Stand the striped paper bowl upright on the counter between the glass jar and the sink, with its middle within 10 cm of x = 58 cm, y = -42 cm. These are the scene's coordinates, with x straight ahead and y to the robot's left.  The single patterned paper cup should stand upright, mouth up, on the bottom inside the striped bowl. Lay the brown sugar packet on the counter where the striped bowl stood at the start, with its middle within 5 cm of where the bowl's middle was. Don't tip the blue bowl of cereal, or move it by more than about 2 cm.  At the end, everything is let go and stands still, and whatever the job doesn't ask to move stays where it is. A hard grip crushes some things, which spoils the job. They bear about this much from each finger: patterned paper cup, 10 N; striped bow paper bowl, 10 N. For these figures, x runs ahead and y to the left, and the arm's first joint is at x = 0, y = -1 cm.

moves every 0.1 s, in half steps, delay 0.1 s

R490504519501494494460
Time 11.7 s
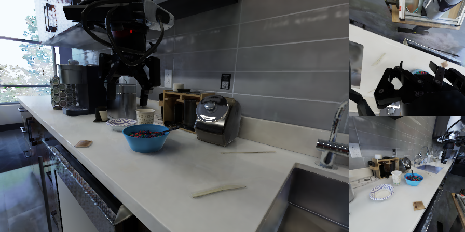C513 R473520346493600504409492540087e387431268

R477508537502490489460
R451514580503478475460
R428520613505470464460
R406524638505464454460
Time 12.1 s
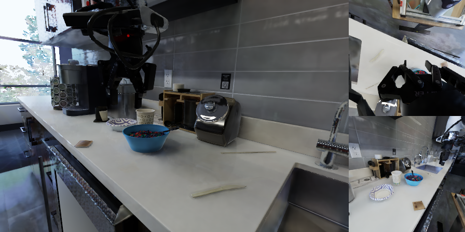C513 R469522355500600504405499532056e387431268

R398526646506460450469
R396528648507458447478
R400530647509456447487
R402534649507456447500
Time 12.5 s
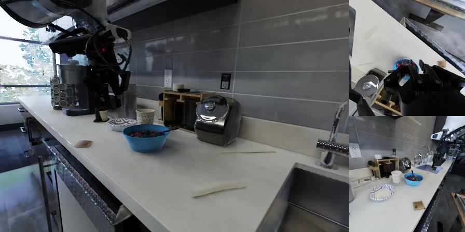C513 R453526378524596510403523511024e386431270

R405540653505458448500
R406550656506458450500
R405556663504458452500
R410562666505458454500
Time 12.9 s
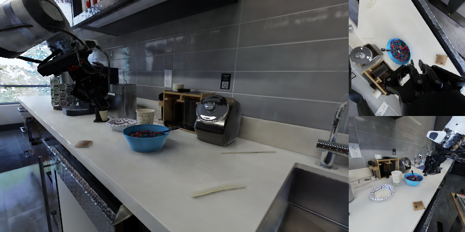C513 R438531400547585522414550490024e385428282

R411566672503458454500
R410572676504458458500
R405576679506458460500
R412570667507462466500
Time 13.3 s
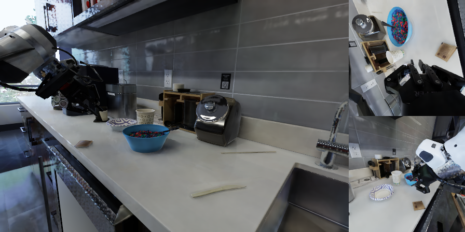C513 R425541420563569536437572472024e388425306

R417564660508468472500
R436554632507478484500
R452550604505486493500
R471538567502494500500
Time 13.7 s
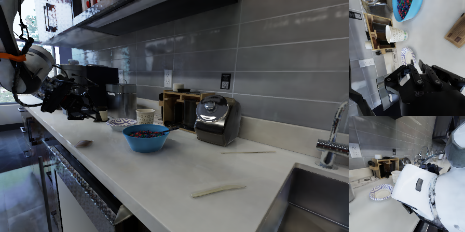C513 R415548438566558548454582465024e406428328

R484522540
R493506524
R497494517
R500490512
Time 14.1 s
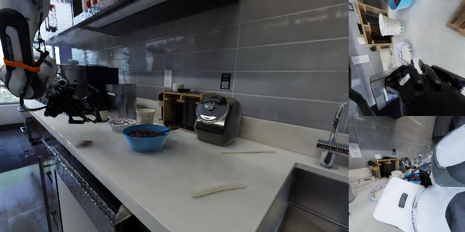C513 R413552442564559548453580464024e415432336

R500490510
R502492508
R501496506
R503500504
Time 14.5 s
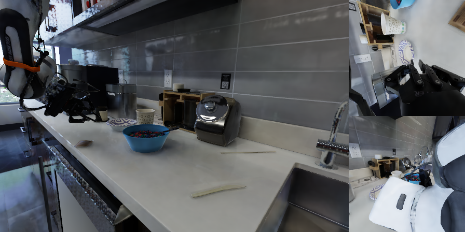C513 R413551443565557549454582466024e415432336

hold
hold
hold
hold
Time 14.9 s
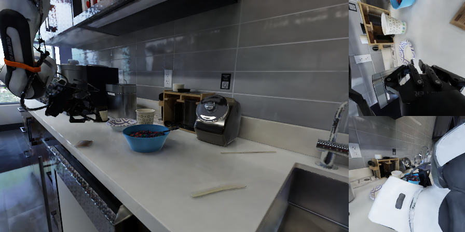C513 R413551443566557549454582466024e415432337

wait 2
R513514512
R525528521
R542546534
R552562542
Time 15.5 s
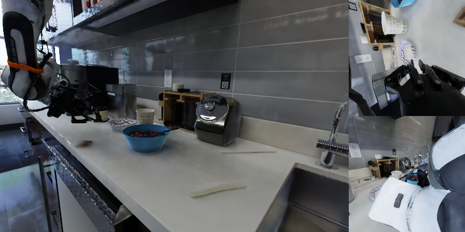C513 R416553445566556550455583466024e418434339

R548562543
R539556539
R529544533
R523534530
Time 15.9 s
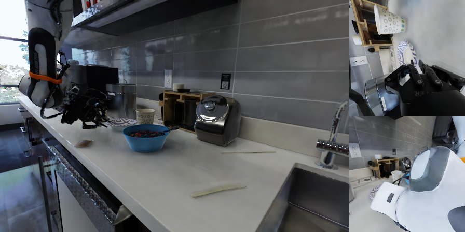C513 R424561450566557549454582466024e424440345

R512520520
R505510513
R499502506500498500489
R496498503500498500489
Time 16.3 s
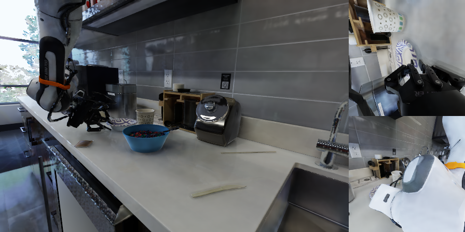C513 R426564453566557549454582466022e427443348

R498498500498498500492
R498498500
hold
hold
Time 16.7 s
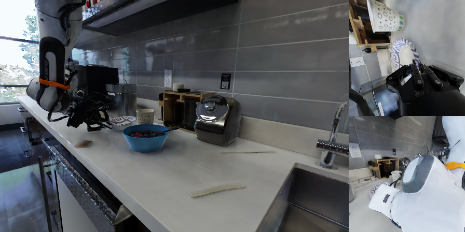C513 R426564453566557549454582466013e427443348

hold
hold
hold
hold
R498486498
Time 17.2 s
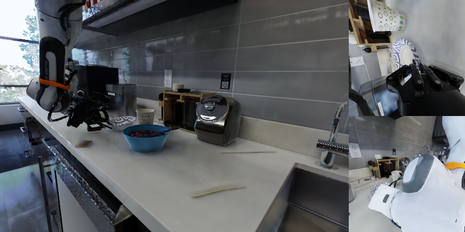C513 R426563453566557549455582465013e427442348

R497474495
R492442479
R486414462
R482368442
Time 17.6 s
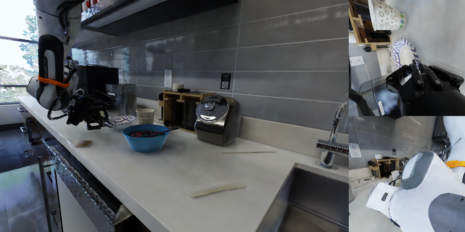C513 R424560454564559549453581465013e423439344

R482336422
R491328416502500491500
R502332414503500487500
R512368422503502485500
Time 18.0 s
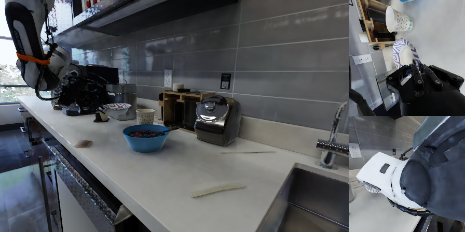C513 R418538449561562550450579464013e408429328

R518404431503504487500
R524448446502504489500
R526480458498504492500
R522502467497504495500
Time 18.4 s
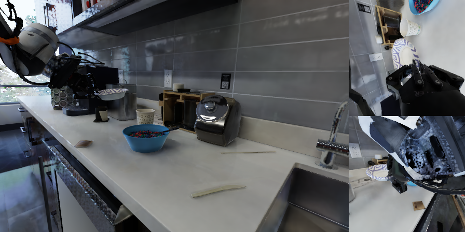C513 R419524443564557551454582466013e392425314

R517512474495504497500
R514514477
R514512479
R511510483
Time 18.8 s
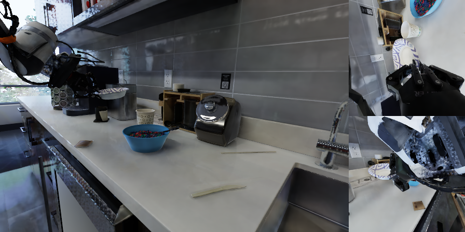C513 R420525441565557550454582465013e390425312

R508504488
R505500493
R504498497
hold
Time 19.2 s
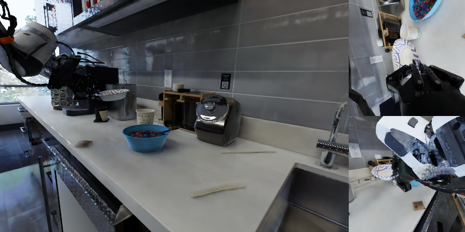C513 R421526440566557549455582465013e389425311

hold
hold
hold
R496502503
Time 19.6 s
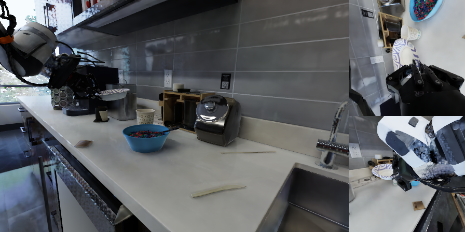C513 R421526440566557549455582465013e389425311

R496502503
R496502503
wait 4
R513500483500504502500
R525498464500508502500
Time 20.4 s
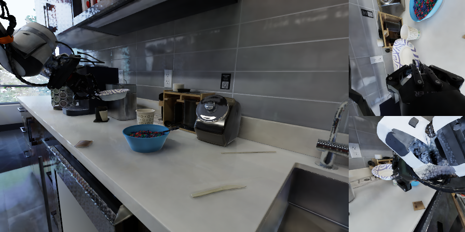C513 R421526440566557549454582465013e388425310

R553494422500516502500
R578488382500520500500
R602482352502526500500
R613476336504528497500
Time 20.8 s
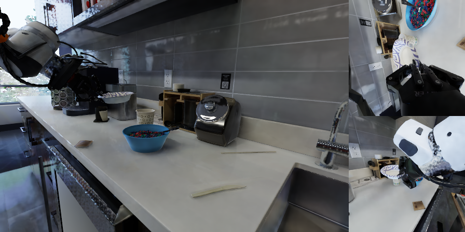C513 R430528428568561541449580468013e384425304

R625476333504530497500
R630480338504530499500
R638488351504530501500
R643496364502528502500
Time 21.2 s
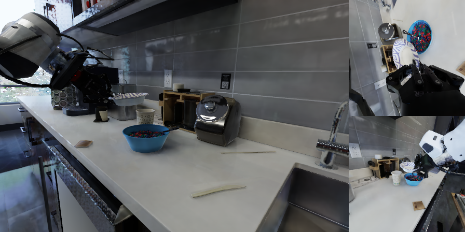C513 R451525406575560529445580478013e376428293

R653504380503528504500
R662508395500528502500
R671514407501528504500
R673520419501530504500
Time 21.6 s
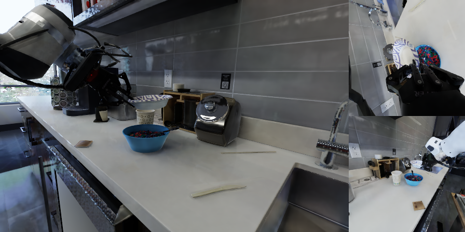C513 R475525388578560517442580487013e375428293

R676530433501530506500
R681536448502530508500
R686552463502530510500
R693564474502530510500
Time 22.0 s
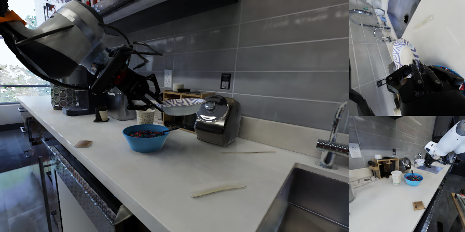C513 R500526376580560505440580496013e386425303

R696582488502532508500
R698596500502532508500
R695614515501532506500
R691626526501532506500
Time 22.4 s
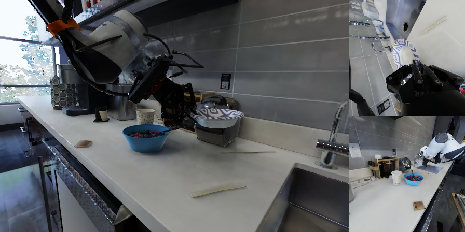C513 R526534372577563492437578506013e412425312

R666638531501526504500
R640642532500520502500
R597628527500512500500
R564608521499508496500
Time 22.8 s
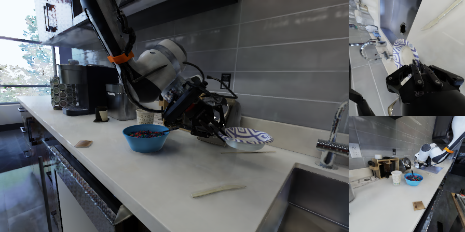C513 R545551374573566485435575514013e437433318

R538582517497504495500
R523562512496502493500
R516540509496502493500
R513524503496502493500
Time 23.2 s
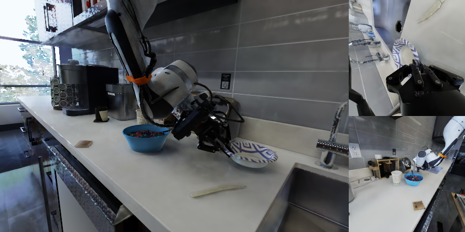C513 R549561376573567484435574515013e447439321

R513516501496502493513
R512512500496500493513
R510512500496500493510
R510512498496500493500
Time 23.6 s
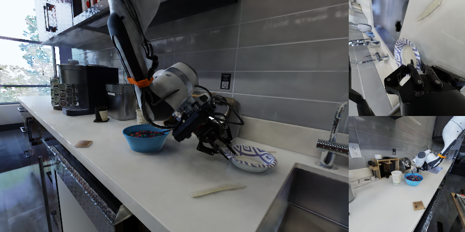C513 R549562376573566484435575515026e448440322

R506512501497502495500
R504510501
R502506502
hold
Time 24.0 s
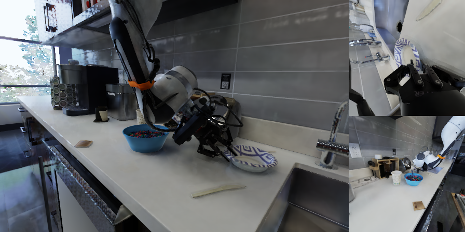C513 R550563377575564483437577515026e448441323

hold
hold
hold
hold
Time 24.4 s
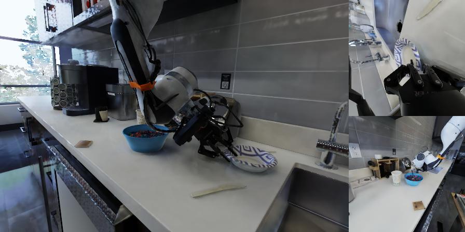C513 R550563376575564482438577515026e448440324

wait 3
R482484504
R465470507
R423446514501498506500
R383424516500496510500
R339412511498492521540
R311406507498488529540
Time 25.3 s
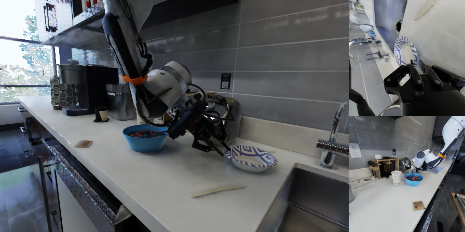C513 R540557381572567484435574515029e440436322

R297406497499484533538
R296408489499482535529
R295412486499482535520
R297416485499482535512
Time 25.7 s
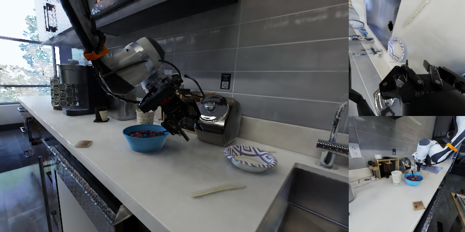C513 R513546384559580488421561511064e419427316

R299420489501482533500
R302422492503482532500
R303438494501482533500
R303452498501482533500
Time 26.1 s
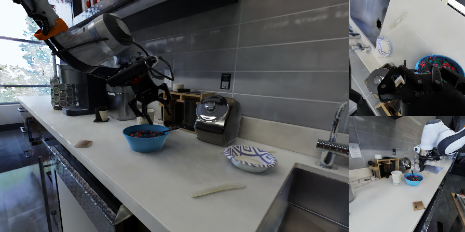C513 R484535387545589494411545505067e398423305

R306480512501482535500
R310504521501482536500
R319532532500482539500
R327552540500484539500
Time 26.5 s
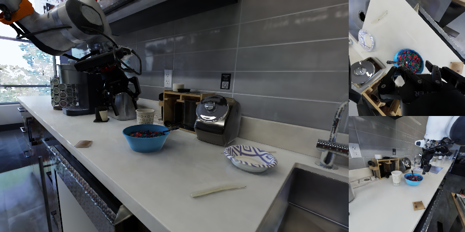C513 R455534392530595498405530498067e390424296

R332564547500484539500
R334572555498484539500
R350570556500484537500
R365564559501486535500
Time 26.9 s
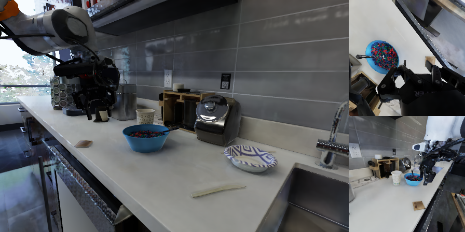C513 R430543398513599499401513491067e393423298

R401548553501488526500
R426536546503492522500
R456520536503494514500
R477510525502496510500
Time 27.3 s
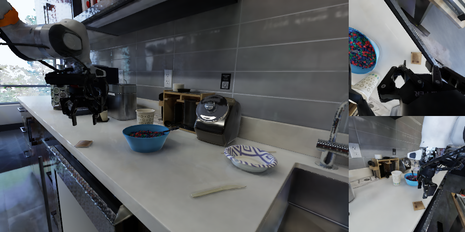C513 R418550403503600499401503487067e397423303

R488502519504496507500
R491500516503498505500
R491498514503498505500
R493498514503498505500
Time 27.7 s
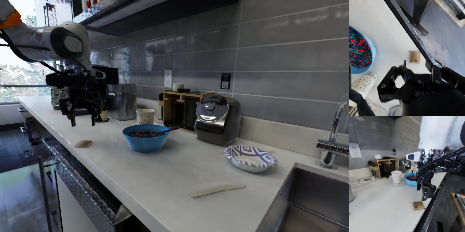C513 R417550404502600499401501487067e398423305

R494500511
R498502509
R499502504
hold
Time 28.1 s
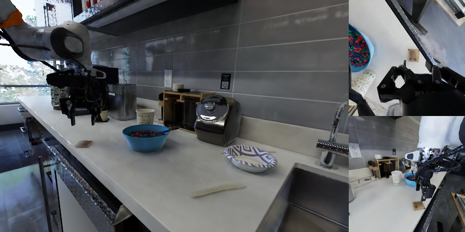C513 R416550406500600500401500486067e398423306

hold
hold
hold
hold
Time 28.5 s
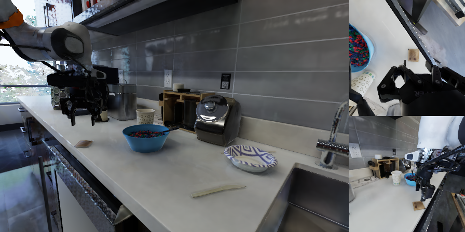C513 R416550406499600500401499486067e398423306

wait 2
R500522498
R497546496
R497574495
R498594488
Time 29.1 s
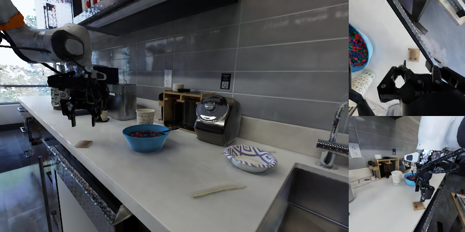C513 R415554406499600501401499485067e399423309

R500588488
R502576489
R503558493
R503548493
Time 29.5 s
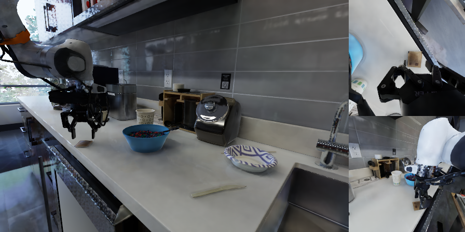C513 R415565406498600500401498485067e403424316

R503532493
R503520493
R502510491501502494470
R503504493501502494470
